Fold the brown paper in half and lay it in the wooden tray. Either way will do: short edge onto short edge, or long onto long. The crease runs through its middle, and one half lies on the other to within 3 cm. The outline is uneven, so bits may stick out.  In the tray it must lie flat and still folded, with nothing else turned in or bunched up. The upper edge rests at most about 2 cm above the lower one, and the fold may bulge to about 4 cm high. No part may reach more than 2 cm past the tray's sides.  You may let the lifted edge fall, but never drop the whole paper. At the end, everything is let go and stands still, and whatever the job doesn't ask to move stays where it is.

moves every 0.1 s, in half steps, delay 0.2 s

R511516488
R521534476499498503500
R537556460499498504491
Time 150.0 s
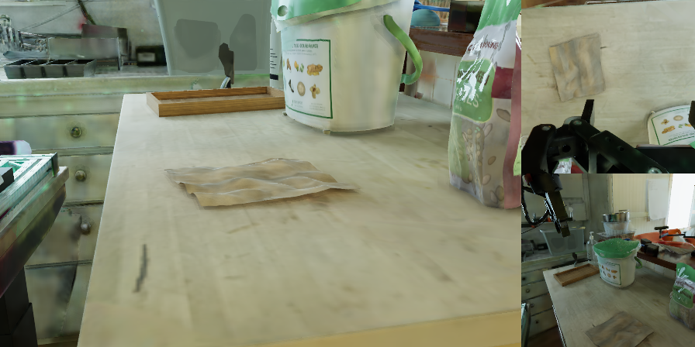C517 R466467418517598501485501599088e338414435

R547574447498496507491
R559594433496492508481
R567606424497492510489
R574622415495490510480
R578632409496490512489
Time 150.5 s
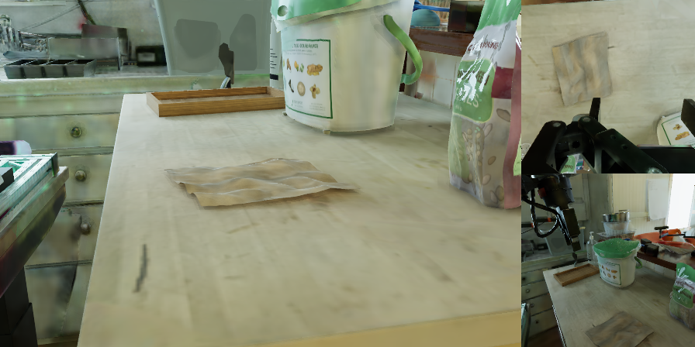C517 R474479410514599502485500599068e348409433

R582638408496490512479
R584640407494488513489
R586640413494488513488
R587642417496488512500
R584640426498490511500
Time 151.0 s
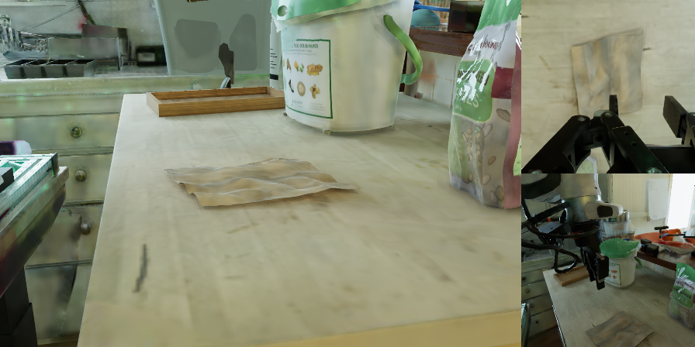C517 R485504394508600501481501598046e373402430

R579636430500492511500
R569622438499492509500
R563610444498494507500
R554594454498494505500
R546582461499494503500
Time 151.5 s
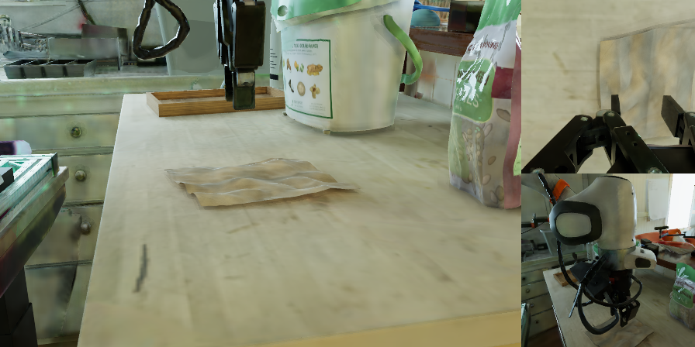C517 R496529383501600501477500597045e402403429

R534552471
R524526479
R516506486
R512496492
R511494494
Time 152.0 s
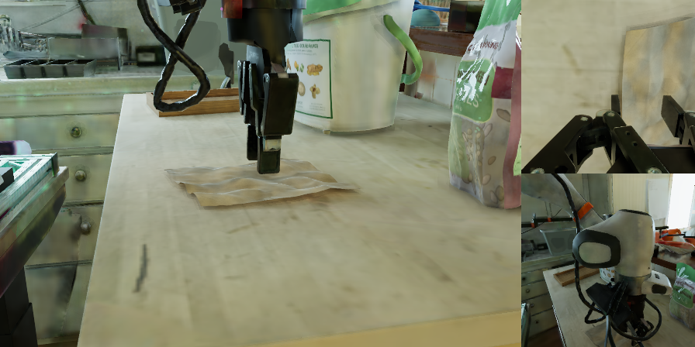C517 R500540379498600499476500597045e417408429

R507496495
R504498499
hold
hold
hold
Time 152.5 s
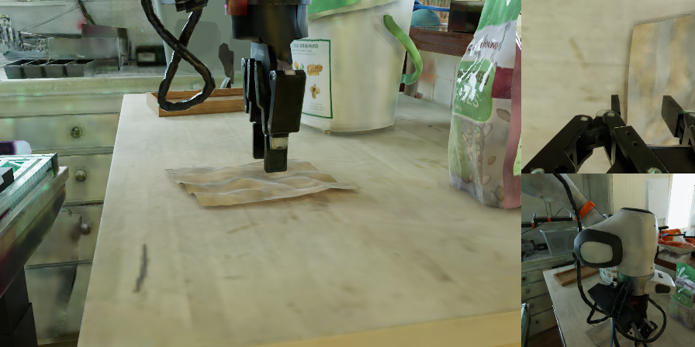C517 R502539378500600500475500597045e417408429

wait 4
R498508501498502501500
R498514501
R498516501
R496518501
R497520503
R497516503
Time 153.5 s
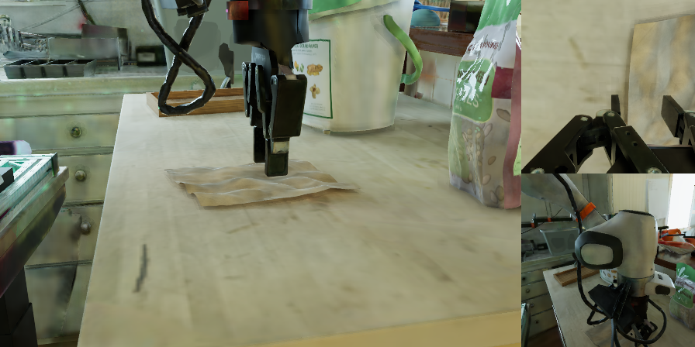C517 R502540378500600499474500597045e418409429

R497518503
R494518502
R494516502
R494518500
R494520500
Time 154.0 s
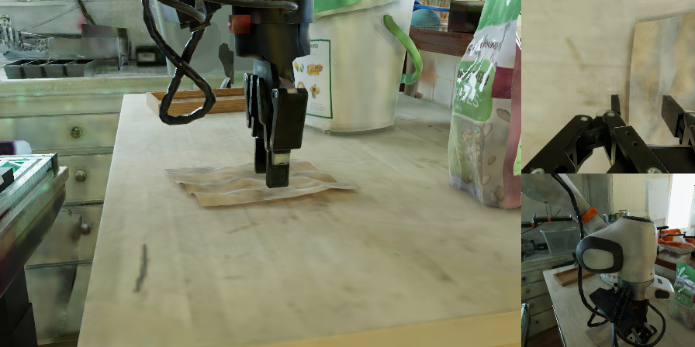C517 R502543379499600499475501597045e420410429

R494516500
R494518500
R494518502
R494516502
R494518502
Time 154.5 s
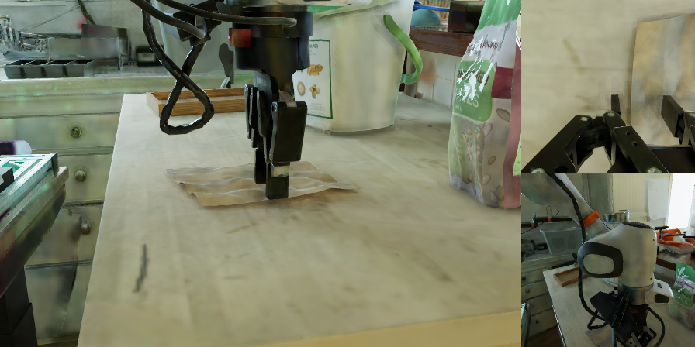C517 R502546378499600499475501597045e422411429

R494520500
R494522500
R500500500
hold
hold
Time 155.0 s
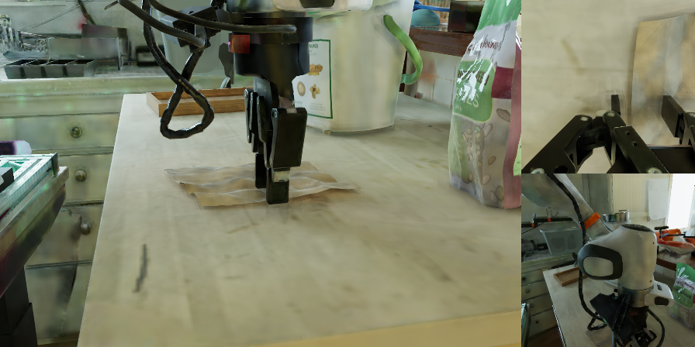C517 R502547379500600500475500597045e423411429

hold
R500500500500500500460
R500500500500500500460
R500500500500500500460
R497504497501500502468
R495504498501500502476
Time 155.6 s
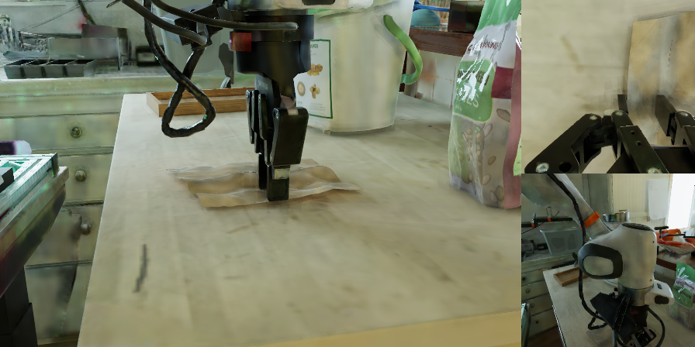C517 R503546379500600500475500597024e422411429

R492508503501500502486
R495506504501500502491
R495506504501500502491
R495504504501500502491
R495504504
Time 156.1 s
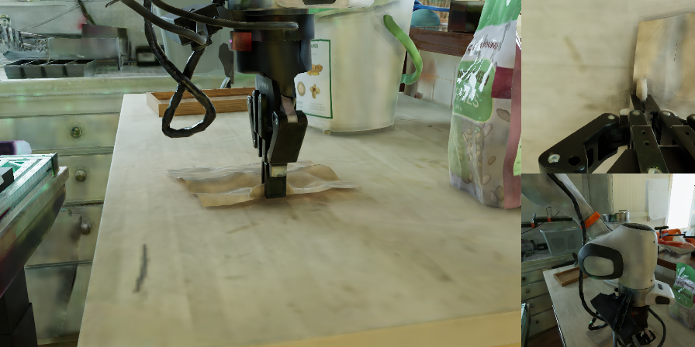C517 R503546378501600500476500597009e422410429

R495504504
R495504504
R495504504
R495504504
R495504504
R495504504
R495504504
R495504504
R495504504
R495504504
R495504504
R493484511
R491464518
R487438530
R483412542
R477380557
R471360567
R459350584499502498491
R451348596
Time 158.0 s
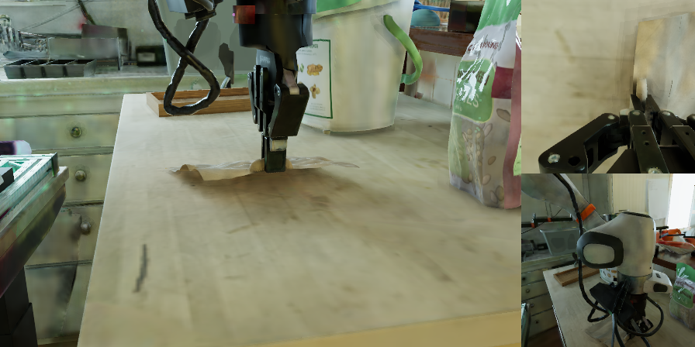C517 R503536384499600500474500596009e414407430

R441360610499500498491
R436372620
R430392628499500498491
R426408634499500496491
R423428637497500497491
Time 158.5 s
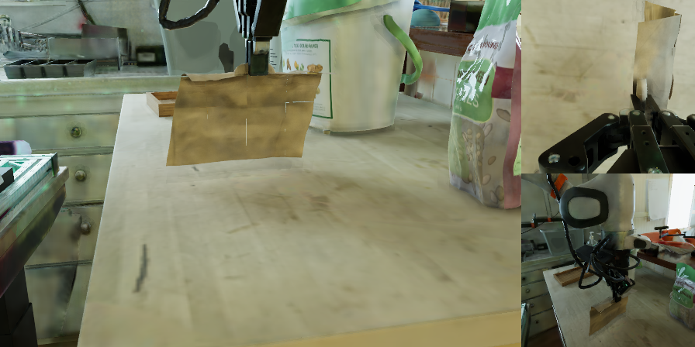C517 R497514404498600501471499596009e392401431

R420442640497500497491
R420456642
R423464643497500497491
R427472644497500497491
R432476646
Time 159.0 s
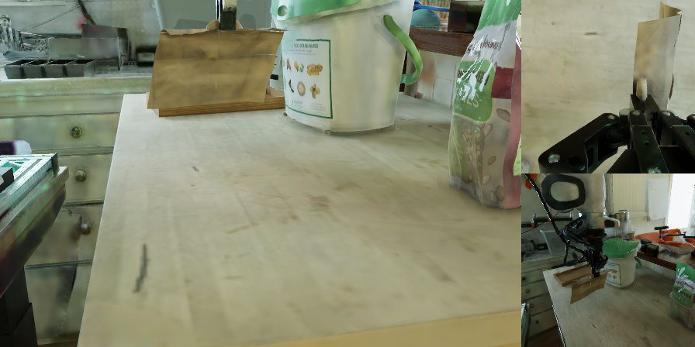C517 R486506431498600501468499595009e375401432

R442480649499502498491
R450482653501502497491
R460484654501502497491
R471484654502502499491
R484484656502502499491
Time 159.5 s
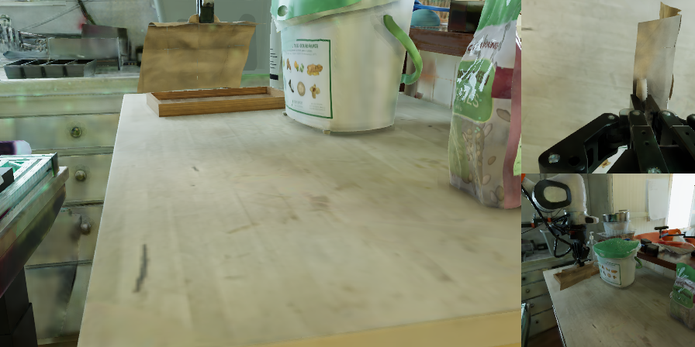C517 R478505460499600499464500593009e368401433

R500486659
R518486655502502499491
R530488653
R535490638
R539490624
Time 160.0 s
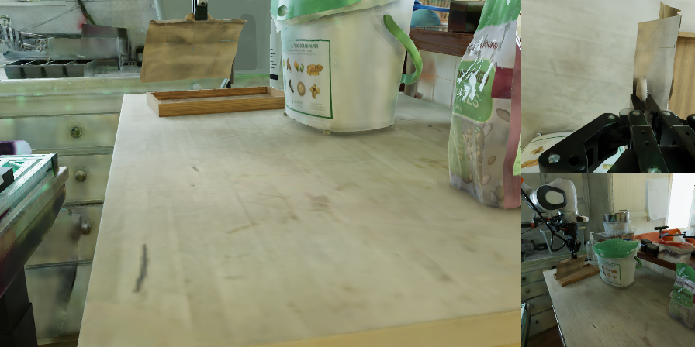C517 R474504488499600499461501592009e373401437

R537490606502506499491
R537488593502506499491
R529486566501506497491
R523484541501506497491
R516484522501508497491
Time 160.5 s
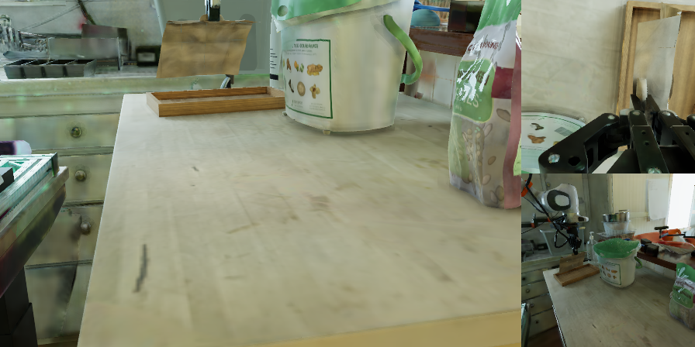C517 R478505506498600499460500592009e384400443

R512482511501508497491
R511482507501508497491
R508482506501506497491
R508484504
R503490501
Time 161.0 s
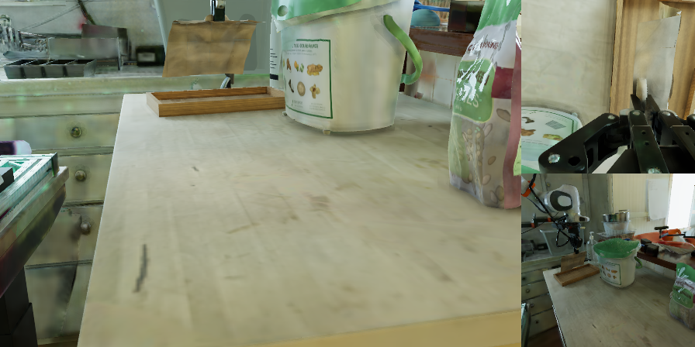C517 R480504509499600500462500592009e387400444

R501494497
R499498496
R498500494
R498500494
R496500495
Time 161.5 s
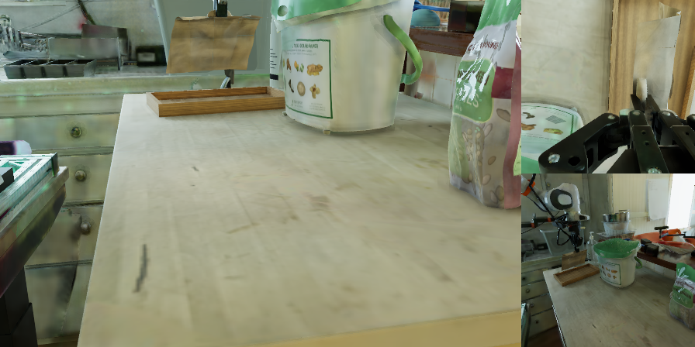C517 R481503510499600501463499593009e387400444

R499500496
hold
hold
hold
hold
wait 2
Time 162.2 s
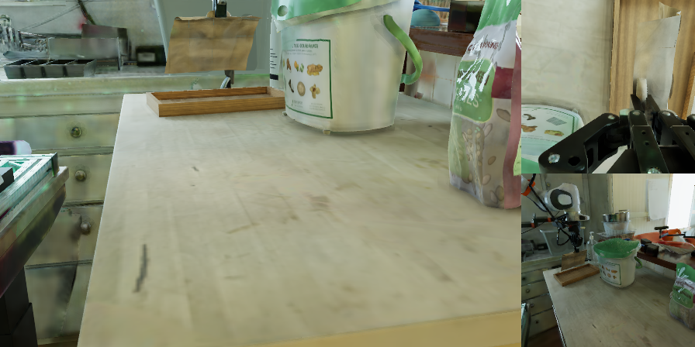C517 R480503509499600500463500593009e387400444

hold
R504512494499502498491
R511526490
R518546485497504499491
R525564481499506496491
R525580487499506496491
R521586493501504496491
R510582511
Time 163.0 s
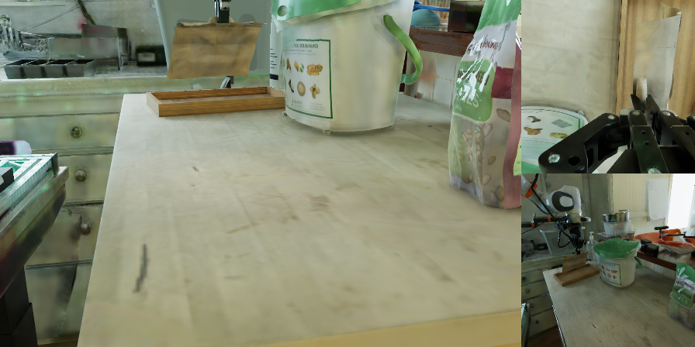C517 R482508507499600498464502593009e390400445

R502576525
R493568541
R487562553
R483558561
R481558562
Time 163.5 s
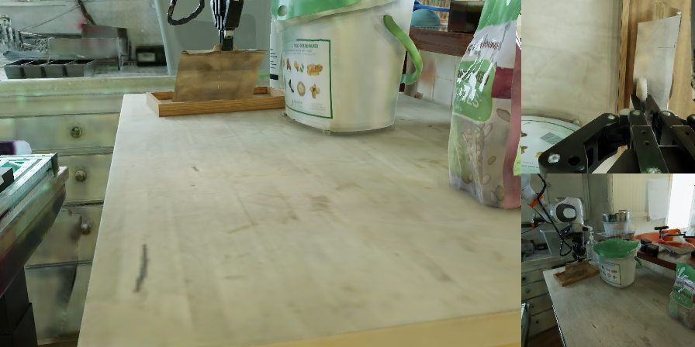C517 R482520510499600497465502594009e396402449

R483560561
R485560560
R490562550
R494560542
R504554518
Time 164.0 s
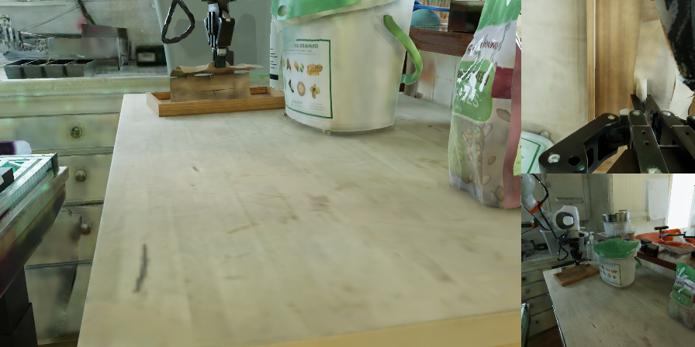C517 R478530520500600497464503593009e401403453

R511546500
R515536488
R516530484
R515526482
R511526483
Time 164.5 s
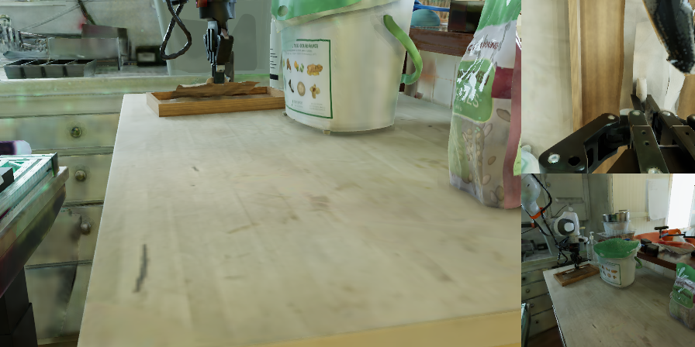C517 R478536521499600497465503594009e406405456

R509526482
R509526482
R509526482
R507520485
R507516489
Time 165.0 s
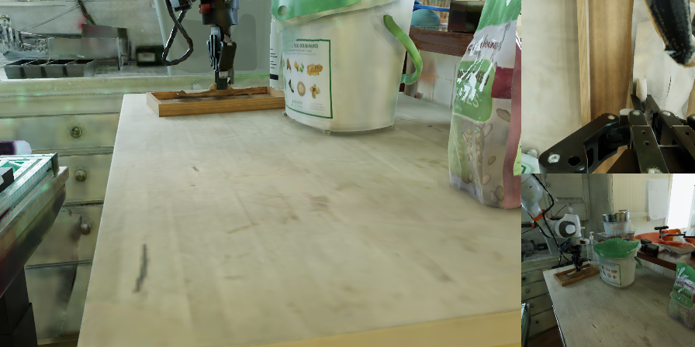C517 R480539518499600497466503594009e407406456

R504512492
R504512494506498498491
R504512494506498498491
R502512495506498498491
R501510496
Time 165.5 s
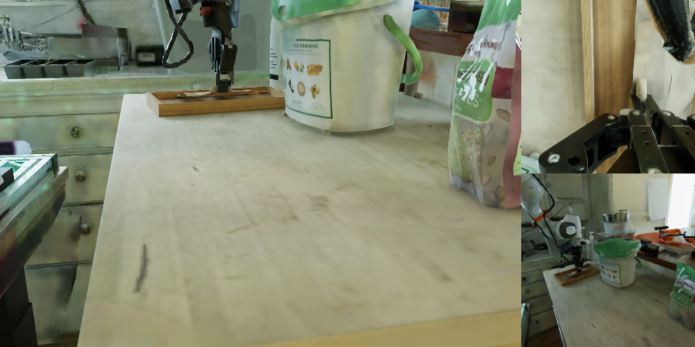C517 R480540518500600497466503594009e408406456

R497506499
R496502501
R496498506
R496498506
R498498505
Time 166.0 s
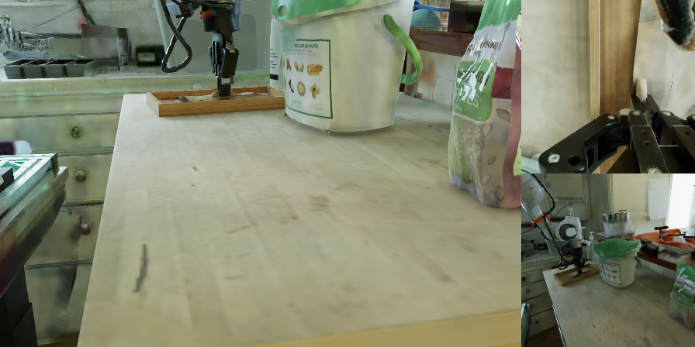C517 R481542516501600498465502594009e408406456

R499498503
hold
hold
hold
hold
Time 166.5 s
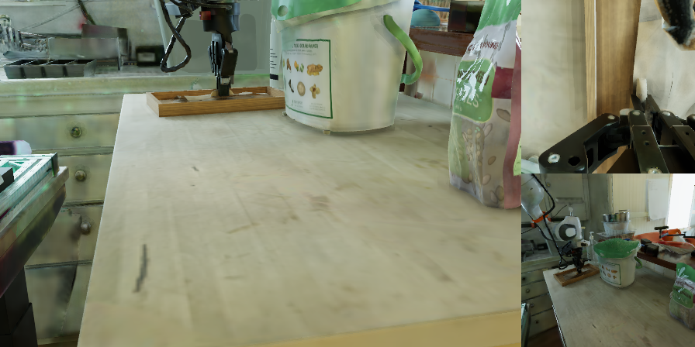C517 R480541517500600499466501594009e408406456

R500498500499500498525
R500498500499500498525
R500498500499500498525
R500498500498500501516
R500498500498500501507
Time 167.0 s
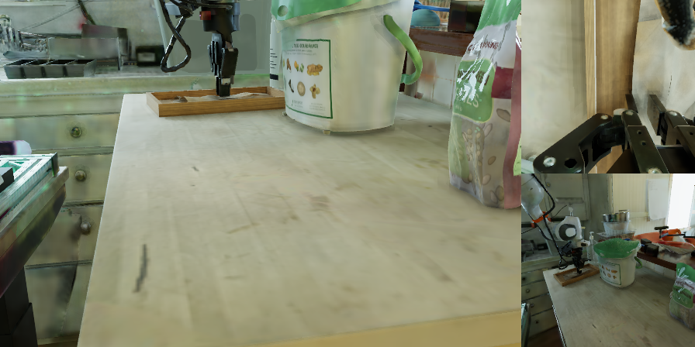C517 R481541517500600499466501594028e408406455

hold
hold
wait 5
R499486498
R499476498
R499444498
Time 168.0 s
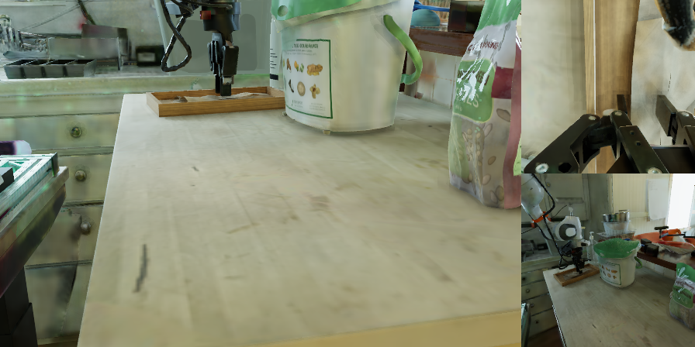C517 R481541517500600499466501594035e407405455

R497416499
R497386499
R494370500
R492372501
R490384501
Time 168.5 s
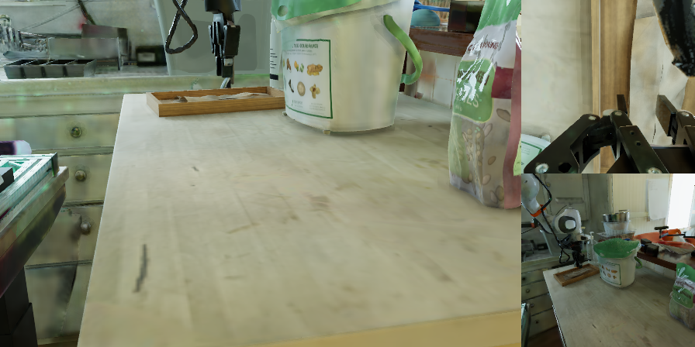C517 R482527517501600497466503594035e401403452

R490414501
R491442503
R493472505
R494490506505498502500
R496502506505498502500
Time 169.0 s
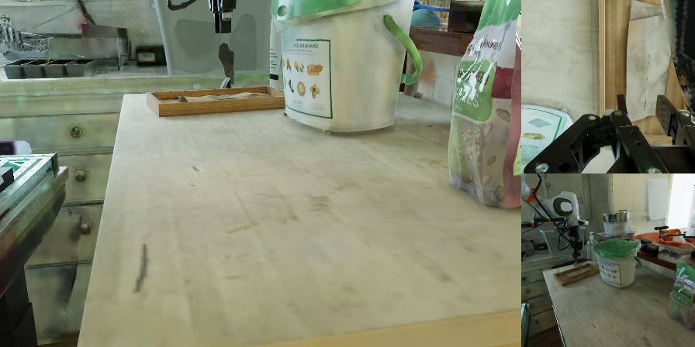C517 R481510516502600497466504594035e393401448

R496504506505498502500
R496504506505498502500
R496504506505498502500
R496504506
R499504503
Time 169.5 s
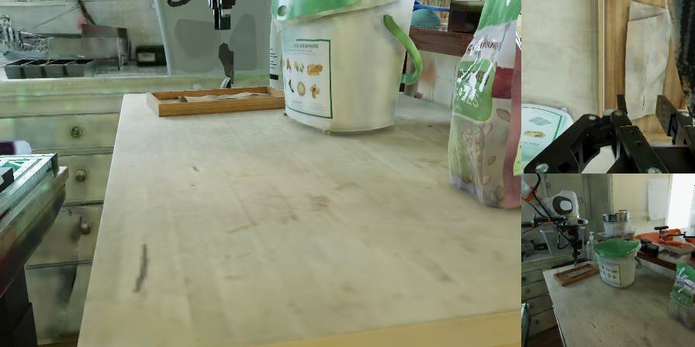C517 R481509517501600497466503594035e392401448

hold
hold
R501504497
R501504497
hold
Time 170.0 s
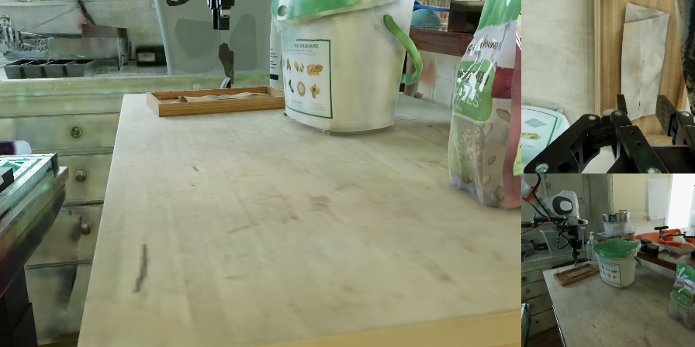C517 R480510517501600498465502594035e392401448

hold
hold
hold
hold
hold
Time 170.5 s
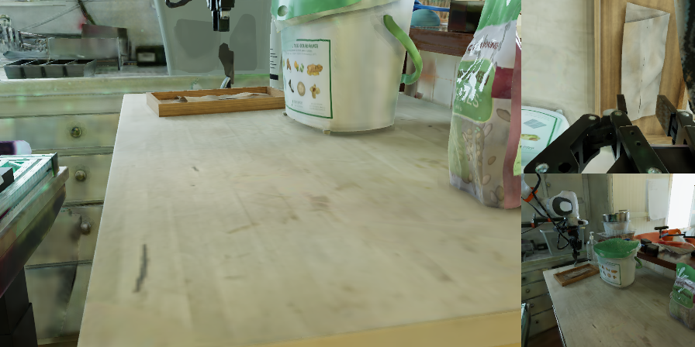C517 R480510517501600499466501594035e392401448

hold
hold
hold
hold
hold
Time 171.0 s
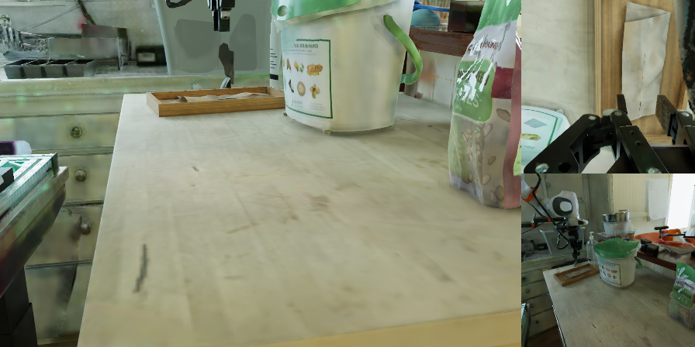C517 R480510517501600499466501594035e392401448

hold
hold
hold
hold
hold
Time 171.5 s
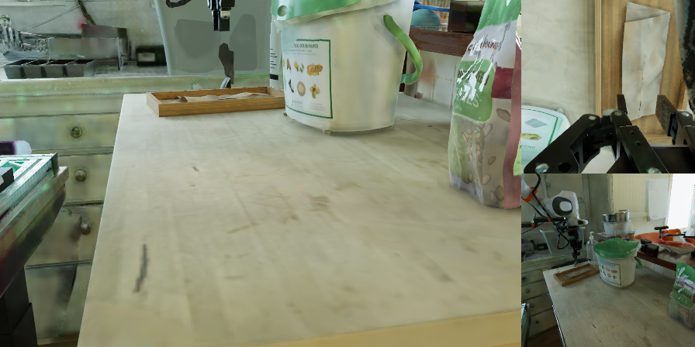C517 R480510517501600499466501594035e392401448

hold
hold
hold
hold
hold
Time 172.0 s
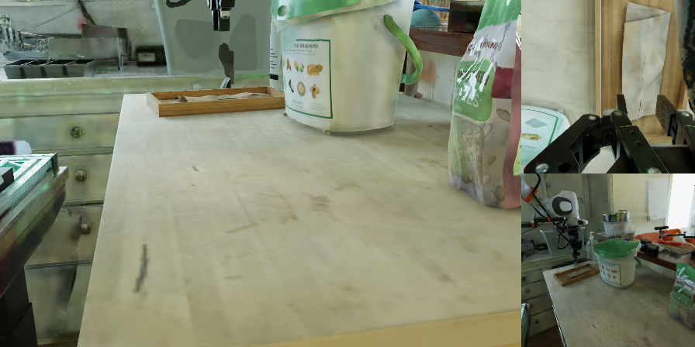C517 R480510517501600499466501594035e392401448

done
